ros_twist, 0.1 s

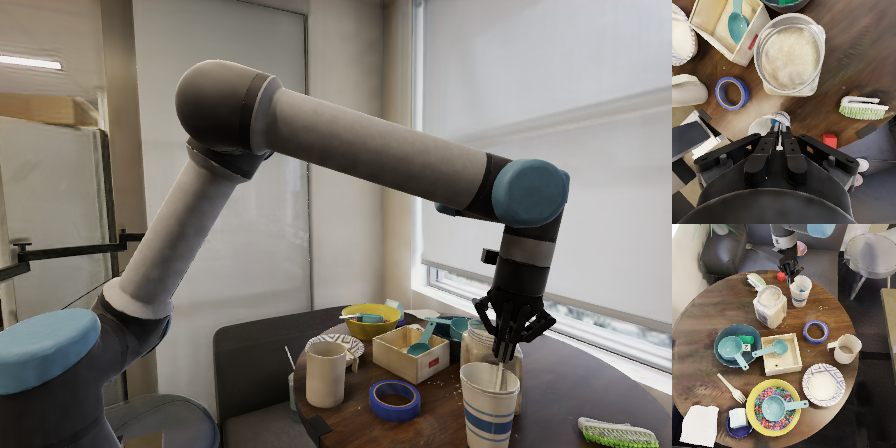R 647 -199 151, -13 10 -99, 78 -61 -17, 3. Camera 161 -549 409, 44 89 -8, 90 -44 -1

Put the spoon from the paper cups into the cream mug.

twist: {linear: {x: 0.005, y: -0.006, z: 0.244}, angular: {x: 0.00, y: 0.00, z: 0.00}}
gripper: {position: 0.000}
